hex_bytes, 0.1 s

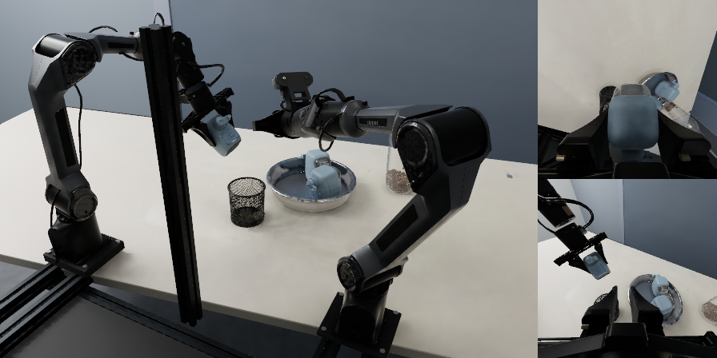R 23 392 910, -34 41 85, 94 7 34, 19. L -121 459 1008, 40 91 5, 65 -32 69, 60. Camera 649, 0 50 86, 100 0 0

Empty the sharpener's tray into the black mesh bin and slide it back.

7D275F8297A7793A45D0F7FB8047FE80581783BD02
